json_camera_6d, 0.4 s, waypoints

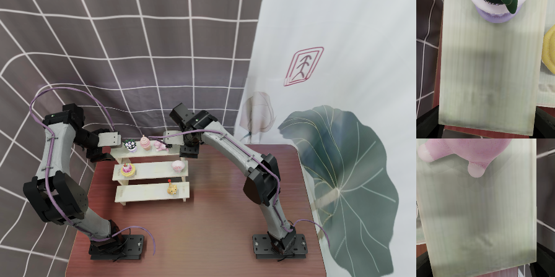R -86 34 906, -26 33 91, 2 -94 35, 66. L -375 48 890, 36 37 85, 14 88 -44, 67. Camera 994, -1 -53 -85
{"right": {"position": [-0.086, 0.034, 0.906], "rotation": [-0.964, -0.108, -0.241, 0.018, -0.937, 0.348], "gripper": 0.066}, "left": {"position": [-0.375, 0.048, 0.890], "rotation": [0.920, -0.285, -0.269, 0.144, 0.884, -0.444], "gripper": 0.067}}

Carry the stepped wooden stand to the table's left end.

{"right": {"position": [-0.126, 0.045, 0.900], "rotation": [-0.961, -0.162, -0.223, 0.080, -0.938, 0.337], "gripper": 0.026}, "left": {"position": [-0.414, 0.046, 0.897], "rotation": [0.921, -0.228, -0.316, 0.078, 0.902, -0.424], "gripper": 0.025}}
